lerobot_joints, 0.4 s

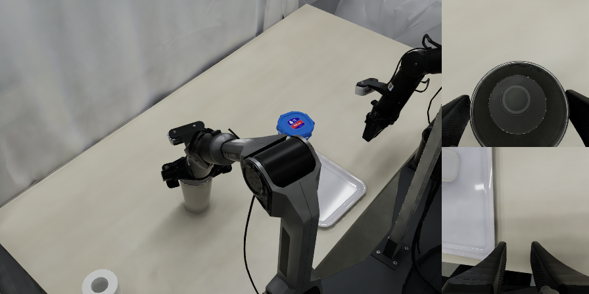R joints 2 56 -20 20 49 -6, 142 -232 103, 16 28 -95, -4 -96 -29, 25. L joints -13 95 -53 -22 24 32, 367 179 117, 42 -23 -88, -46 -89 1, 99. Camera -183 667 964, 48 -50 -72, -73 -69 -1
{"right_j1.pos": 1.5, "right_j2.pos": 55.8, "right_j3.pos": -20.1, "right_j4.pos": 20.3, "right_j5.pos": 48.9, "right_j6.pos": -6.3, "right_grip.pos": 25, "left_j1.pos": -12.9, "left_j2.pos": 94.8, "left_j3.pos": -53.1, "left_j4.pos": -21.7, "left_j5.pos": 24.1, "left_j6.pos": 31.5, "left_grip.pos": 100}

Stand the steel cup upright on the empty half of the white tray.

{"right_j1.pos": 1.5, "right_j2.pos": 55.8, "right_j3.pos": -20.1, "right_j4.pos": 20.3, "right_j5.pos": 48.9, "right_j6.pos": -6.3, "right_grip.pos": 26, "left_j1.pos": -13.3, "left_j2.pos": 95.4, "left_j3.pos": -53.2, "left_j4.pos": -22.5, "left_j5.pos": 22.4, "left_j6.pos": 32.6, "left_grip.pos": 100}
